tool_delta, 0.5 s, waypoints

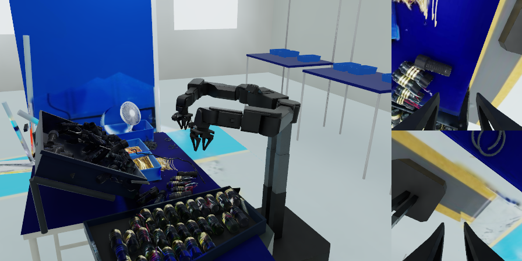R -74 719 2022, 1 100 0, -83 0 56, 25. L 20 646 1525, -14 99 -10, 80 17 57, 48. Base. Camera 777, 0 34 94, 100 0 0

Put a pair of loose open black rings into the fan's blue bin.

R500500500500500500499 L500500500500500500499 B525500500
